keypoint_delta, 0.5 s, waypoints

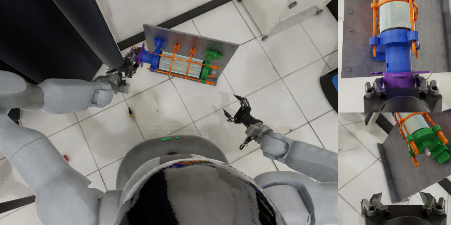R 278 995 234, -37 61 70, 43 -55 71, 83. L -135 950 449, 43 47 77, -12 87 -47, 68. Camera 1268, 0 98 18, 100 0 0

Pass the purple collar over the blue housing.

R500500500498502497502497503 L507500497507464518497536479
